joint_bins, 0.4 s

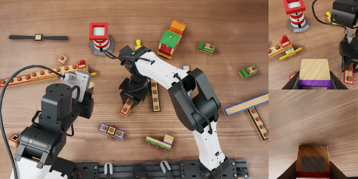R joints 37 128 92 -66 -28 62, 254 31 26, -43 27 -86, -50 -87 -3, 31. L joints -20 45 45 -40 0 0, 251 160 224, 72 -26 -64, -33 -94 0, 31. Camera 27 25 885, 31 -2 -95, -3 -100 1

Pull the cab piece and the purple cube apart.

127 128 129 128 127 127 134 128 128 128 128 128 127 0
